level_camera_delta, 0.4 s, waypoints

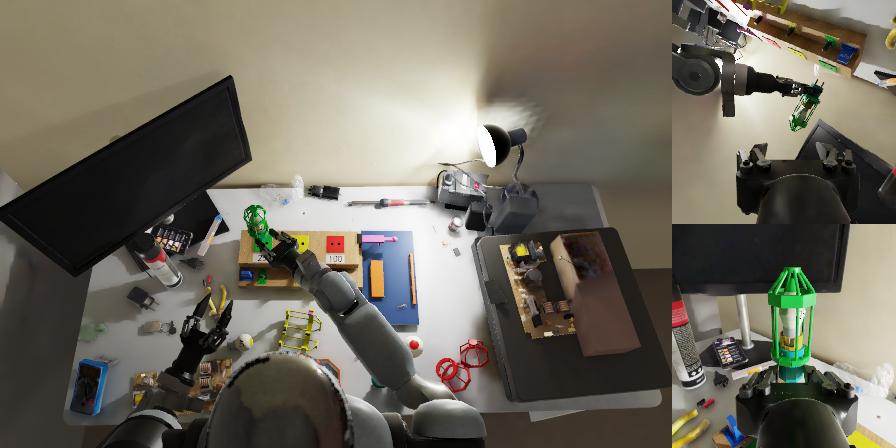R -176 1178 556, -67 32 67, 71 1 70, 34. L -240 1082 343, 39 -8 92, -80 47 38, 72. Camera 1305, 2 90 44, 100 -2 0

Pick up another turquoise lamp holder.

R501518501501499498466 L501501500499500500500
